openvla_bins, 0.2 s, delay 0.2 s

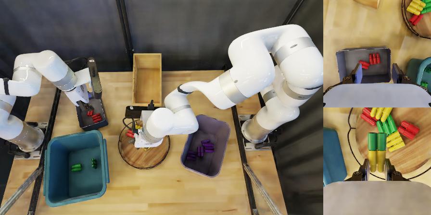R -81 159 871, -30 42 86, 95 2 32, 28. L -315 -22 910, 16 42 89, 30 84 -45, 59. Camera 991, -1 -43 -90

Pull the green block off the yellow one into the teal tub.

132 121 127 156 86 81 0 162 149 110 133 155 126 155
